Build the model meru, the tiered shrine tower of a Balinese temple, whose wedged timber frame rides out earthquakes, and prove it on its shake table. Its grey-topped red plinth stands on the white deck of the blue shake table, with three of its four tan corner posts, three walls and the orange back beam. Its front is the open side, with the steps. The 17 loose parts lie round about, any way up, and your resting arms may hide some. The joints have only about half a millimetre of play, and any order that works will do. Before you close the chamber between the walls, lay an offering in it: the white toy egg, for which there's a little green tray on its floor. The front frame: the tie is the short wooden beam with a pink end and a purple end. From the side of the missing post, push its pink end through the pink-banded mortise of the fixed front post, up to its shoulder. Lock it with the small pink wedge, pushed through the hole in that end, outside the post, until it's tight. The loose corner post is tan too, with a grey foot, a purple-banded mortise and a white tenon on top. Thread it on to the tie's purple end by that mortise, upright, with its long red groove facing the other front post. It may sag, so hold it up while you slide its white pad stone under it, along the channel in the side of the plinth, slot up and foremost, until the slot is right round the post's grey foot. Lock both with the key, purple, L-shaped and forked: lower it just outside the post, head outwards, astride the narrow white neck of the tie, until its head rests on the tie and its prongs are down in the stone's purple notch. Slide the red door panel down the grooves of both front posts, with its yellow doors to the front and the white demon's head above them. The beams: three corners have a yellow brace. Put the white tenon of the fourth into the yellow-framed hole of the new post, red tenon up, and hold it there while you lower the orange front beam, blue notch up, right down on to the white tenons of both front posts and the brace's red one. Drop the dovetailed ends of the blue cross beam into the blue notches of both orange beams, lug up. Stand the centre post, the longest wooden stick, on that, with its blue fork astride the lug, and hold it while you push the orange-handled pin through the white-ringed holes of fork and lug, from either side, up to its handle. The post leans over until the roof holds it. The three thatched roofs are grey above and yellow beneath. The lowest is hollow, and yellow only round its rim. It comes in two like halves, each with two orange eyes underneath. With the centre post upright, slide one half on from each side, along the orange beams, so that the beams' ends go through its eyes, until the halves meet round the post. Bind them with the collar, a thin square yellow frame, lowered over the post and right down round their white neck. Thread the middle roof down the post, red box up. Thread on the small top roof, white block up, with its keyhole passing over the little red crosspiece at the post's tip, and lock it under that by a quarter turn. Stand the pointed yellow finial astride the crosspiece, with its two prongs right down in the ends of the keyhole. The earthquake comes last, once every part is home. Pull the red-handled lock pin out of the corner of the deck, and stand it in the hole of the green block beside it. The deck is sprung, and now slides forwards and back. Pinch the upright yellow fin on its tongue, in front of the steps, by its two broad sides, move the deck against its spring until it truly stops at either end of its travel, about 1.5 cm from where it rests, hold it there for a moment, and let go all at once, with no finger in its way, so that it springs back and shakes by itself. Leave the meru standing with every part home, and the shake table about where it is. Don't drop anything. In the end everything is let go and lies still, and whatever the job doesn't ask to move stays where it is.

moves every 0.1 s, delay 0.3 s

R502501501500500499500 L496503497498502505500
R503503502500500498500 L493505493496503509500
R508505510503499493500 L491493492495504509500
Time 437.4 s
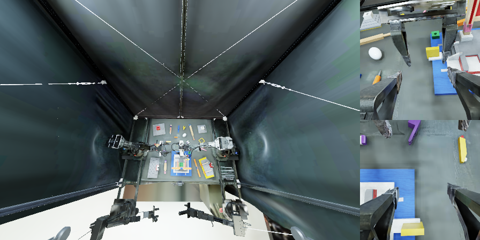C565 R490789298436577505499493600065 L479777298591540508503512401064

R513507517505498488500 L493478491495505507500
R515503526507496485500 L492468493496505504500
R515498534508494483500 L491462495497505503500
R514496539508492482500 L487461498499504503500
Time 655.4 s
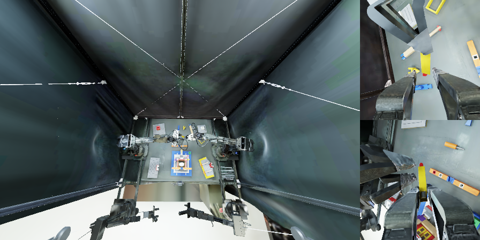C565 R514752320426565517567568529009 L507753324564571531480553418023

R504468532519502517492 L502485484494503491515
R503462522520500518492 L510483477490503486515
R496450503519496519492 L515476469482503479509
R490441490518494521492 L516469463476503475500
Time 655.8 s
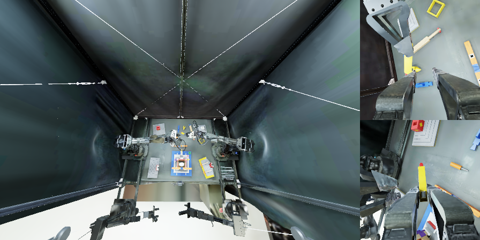C565 R513746331418549528557572539009 L505746320569567528482553417029

R489434481517493522492 L513462465473501473500
R489430475517492522492 L510458468472500473500
R493426473516493523492 L505454474471499473500
R497421473515494525492 L501451480471497472500
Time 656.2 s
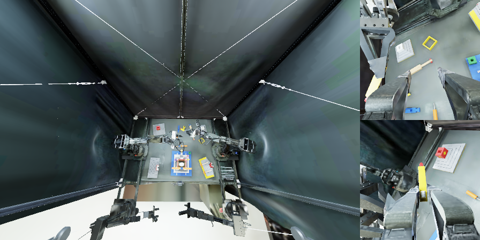C565 R510729330408523531537573557009 L511734309587549512493535407038

R503421473514495525492 L496450490471496473500
R508422472514495525492 L493451495472495474500
R510432475511496522492 L488452504472494474500
R512441480509497518492 L484455510471493474500
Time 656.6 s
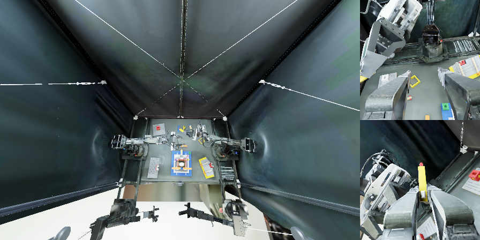C565 R508707321403493525514569572009 L513714302598517503503502400038

R509461488506499511492 L479459518471491475500
R506476495504500506492 L477465523471491477500
R504486498502500504492 L477477523474491482500
R503487499501500503492 L479489521477493487500
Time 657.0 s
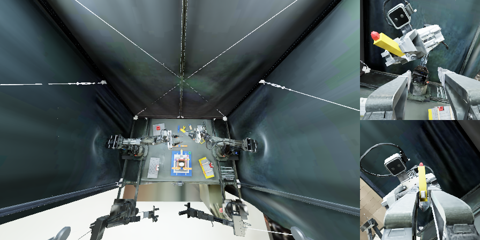C565 R511690314406472520498562578009 L507694305598485511505466406038

R503488499501500503492 L489501511486496494500
R502490499 L498507504494499499500
R502492499 L503511500
R501495499 L504511499
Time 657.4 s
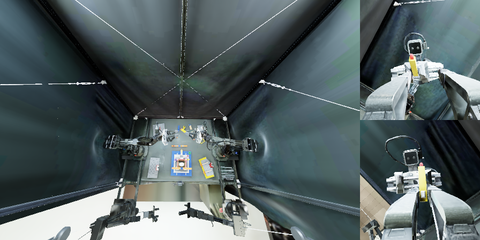C565 R511688314406471519497561579009 L499684312591469527503440420038

R501497499 L504512499501500503500
L503512499501500503500
L503510499502500503500
L503506500
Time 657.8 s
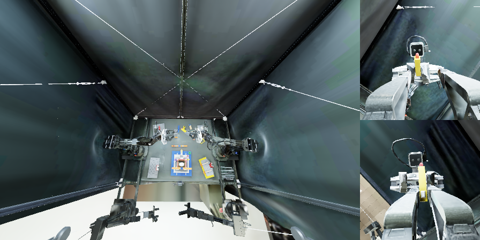C565 R512687313407469519496561579009 L499685312591470527503438421038

L502504499
L502503500
L501502500
hold
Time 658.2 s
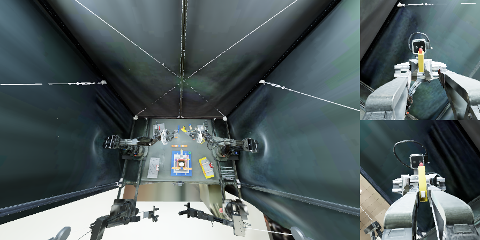C565 R512686313407469519496561579009 L499686312592471527504439421038

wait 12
L503499501
L506499503
L510495504
L513491506
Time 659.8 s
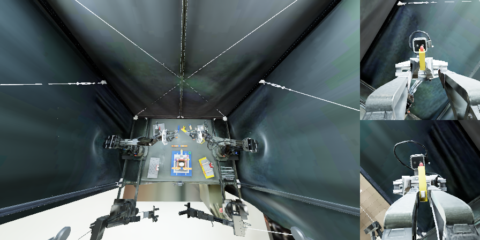C565 R512686313407469519496561579009 L500687312592472526504440420038

L514490507498499498500
L512489507498499497500
L510490506499500497500
L508489506499500497500
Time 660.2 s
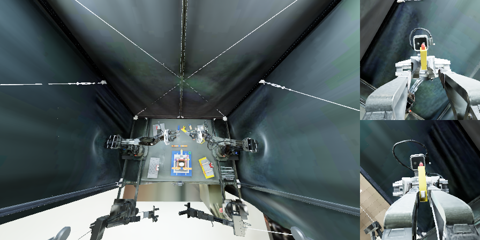C565 R512686313407469519496561579009 L504688313593473526505441420038

L507489506
L506489505
L504491504
L504491504
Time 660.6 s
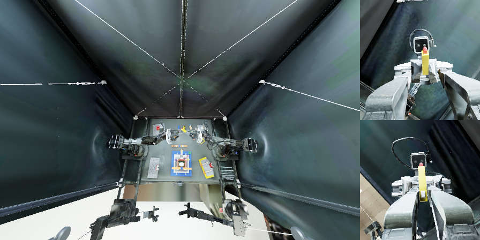C565 R512686313407469519496561579009 L508687314593472526504440420038

L504490504
L503491504
L500491504
L499492504
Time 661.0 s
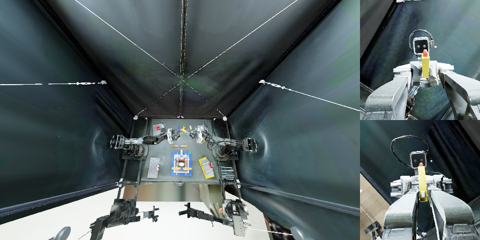C565 R512686313407469519496561579009 L510687314593472526504440420038

L498491503
L498492503
L498492503
L498493503499499498462
L499495502499499498462
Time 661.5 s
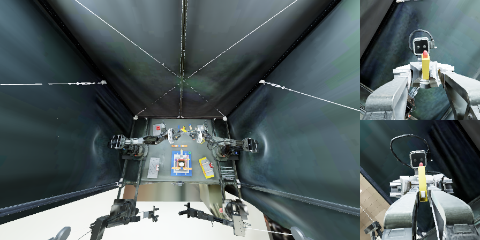C565 R512686313407469519496561579009 L511686314593472526504440420038

L499497501500499499477
L499499500501500500492
L499498500501500500492
L499498500500500500492
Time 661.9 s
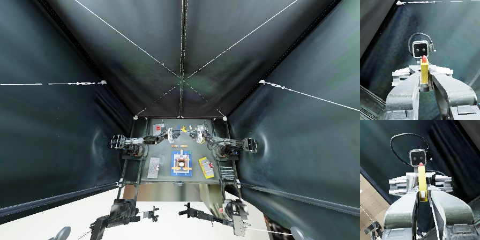C565 R512686313407469519496561579009 L510685315592471526504439421009

hold
hold
hold
hold
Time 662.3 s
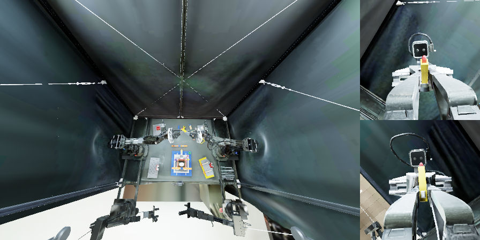C565 R512686313407469519496561579009 L510685315592471526504440420009

R499500500500500500514
R499500501500500500512 L499498500
R500500500500500500509
hold
hold
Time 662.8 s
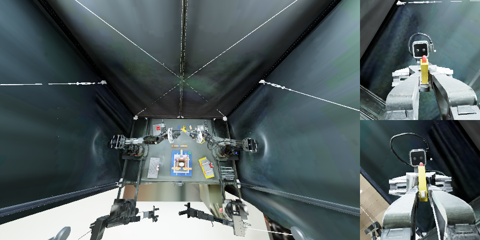C565 R512686313407469519496561579019 L510684315592471527504439421009

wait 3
R501500500
R502501500
R508503498
R514505497
R520508495 L499512496502500502492
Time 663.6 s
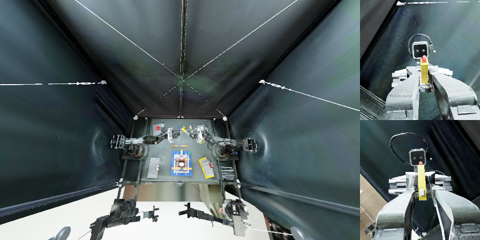C565 R512686313407469519496561579019 L510684315592471527504439421009

R523510494 L499524493504499504492
R518516492503499498500 L497546489506500509492
R512522491505499496500 L495563484506501513492
R501534489509498492500 L491571481507501515492
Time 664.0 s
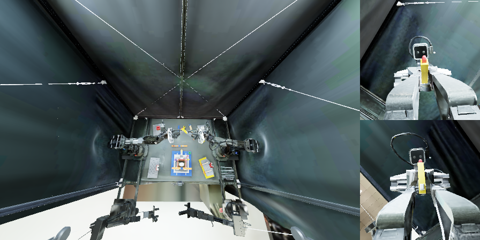C565 R517688312407469519496561579019 L510687315592472527506441419009

R493542487511497490500 L487574481508501515492
R488554483514496487500 L485572479507501513492
R485565481516495484500 L483568478507501510492
R486567480519493485500 L484566474505501508492
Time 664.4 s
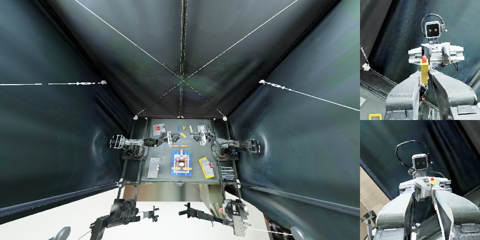C565 R519697309405474515499553585019 L507709310595484525515450415009

R488566480520491486500 L485565472505502507492
R487558482523488490500 L484566470505502507492
R485552484524485493500 L481564472505502506492
R487557483523480493500 L476561473506502505492
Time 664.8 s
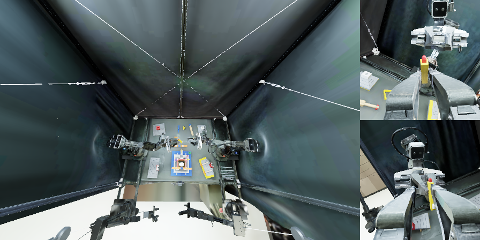C565 R514718302401488503498533594019 L501730302597491524518457411009

R490564480522475491500 L472557475507503505492
R500572478518471488500 L469554474509504505492
R508575478515470485500 L467554473511506506492
R515570481511473484500 L474549465516510507492
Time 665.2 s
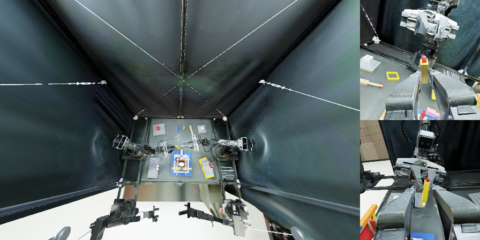C565 R509737295403499477477505597019 L494748293598494521518466408009

R519567484508476483500 L481546457520514508492
R514541492504486489500 L490540456520515507492
R507517498501495495500 L495535460518514506492
R502502501 L497524476511508504492
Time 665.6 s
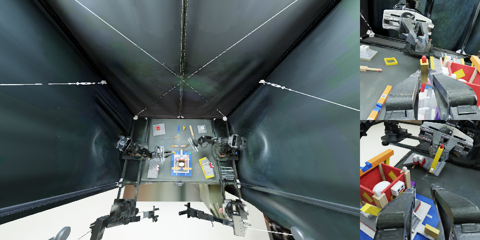C565 R513763287418522447445497583019 L487763281599497510509483402009

R500499502 L498514489505504503492
R500499503 L498507497
R500499503 L498507499
R500499502 L498507500
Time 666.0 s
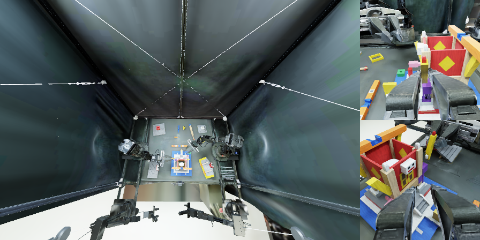C565 R515767286422527443440498580019 L486771271600501498498498400009

L498506499
L498505499
L498504501
L498503500
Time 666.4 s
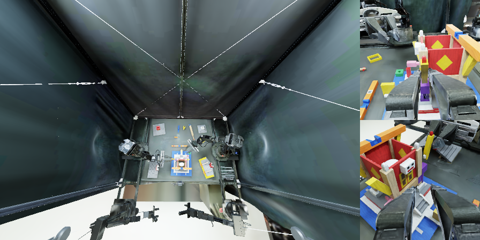C565 R515767286422526443441498580019 L486771270600501497497499400009

L498503500
L499502500
L499501501
L499502501
hold
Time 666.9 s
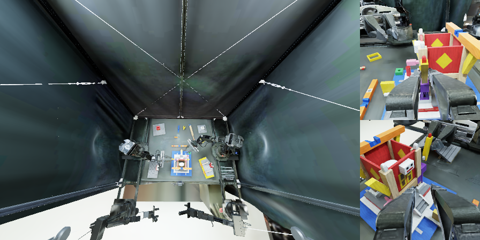C565 R515767286422526443441499581019 L486772270600502497497499400009

hold
hold
hold
L503500501
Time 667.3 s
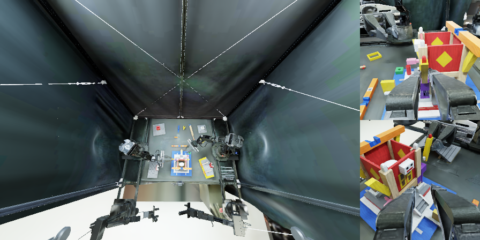C565 R515767286422526443441499581019 L485772270600503497497500400009

L506500502
L507501502500499500492
L509499502
L511496499
L512497498
L510497498500500499492
L507497499
